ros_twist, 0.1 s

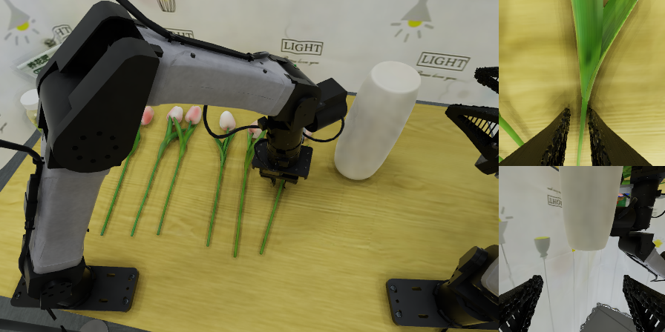R 220 -275 258, 65 75 -14, -76 66 0, 93. L 221 -36 13, -1 -1 -100, -21 -98 1, 23. Camera -90 -1 544, 55 5 -84, 5 -100 -3

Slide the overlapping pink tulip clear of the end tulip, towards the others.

right_twist: {linear: {x: 0.000, y: 0.000, z: 0.000}, angular: {x: 0.00, y: 0.00, z: 0.00}}
right_gripper: {position: 0.094}
left_twist: {linear: {x: -0.011, y: -0.002, z: 0.024}, angular: {x: 0.00, y: 0.00, z: 0.00}}
left_gripper: {position: 0.007}
